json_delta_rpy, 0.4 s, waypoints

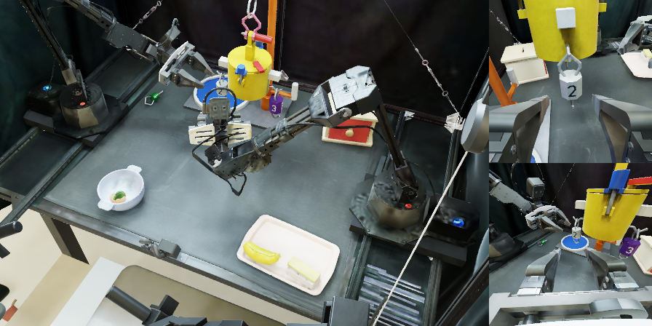R 10 18 192, 87 48 -8, 48 -88 -1, 50. L 128 112 188, -5 -98 -22, -100 7 -7, 49. Camera -772 -386 948, 62 26 -74, 39 -92 0

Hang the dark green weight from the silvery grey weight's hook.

{"right": {"position": {"x": 0.0, "y": -0.1, "z": 0.1}, "grip": 0.81}, "left": {"position": {"x": 15.2, "y": 69.3, "z": -33.8}, "rotation": {"roll": 20.5, "pitch": -16.8, "yaw": -24.3}, "grip": 0.81}}
